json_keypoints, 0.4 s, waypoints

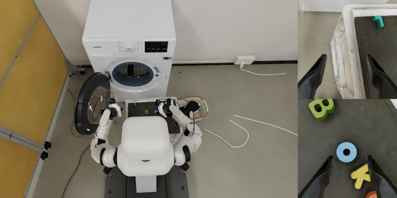R 351 -102 502, 27 52 -81, 89 -46 0, 35. L 344 171 563, 64 -25 -73, -10 -96 24, 40. Camera -132 -11 1608, 46 -2 -89, -3 -100 1
{"right": {"points": [318.2, -165.0, 599.2, 326.5, -89.3, 502.4, 375.4, -114.9, 502.3]}, "left": {"points": [268.0, 201.0, 650.6, 341.3, 142.0, 570.3, 347.3, 200.0, 555.6]}}

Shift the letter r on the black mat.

{"right": {"points": [318.1, -163.9, 599.4, 326.6, -88.4, 502.6, 375.0, -113.7, 502.5]}, "left": {"points": [308.7, 114.1, 577.7, 397.5, 71.0, 503.0, 400.7, 131.6, 496.8]}}
